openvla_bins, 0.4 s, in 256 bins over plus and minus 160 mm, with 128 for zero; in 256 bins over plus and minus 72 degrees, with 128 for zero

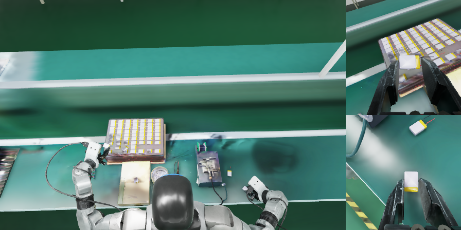R 360 362 1003, -43 7 90, 71 -58 39, 19. L -307 146 942, 29 -48 83, 93 36 -12, 28. Camera 1066, -2 -56 -83

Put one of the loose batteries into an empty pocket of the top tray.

127 133 134 128 127 128 18 139 145 172 106 118 103 54
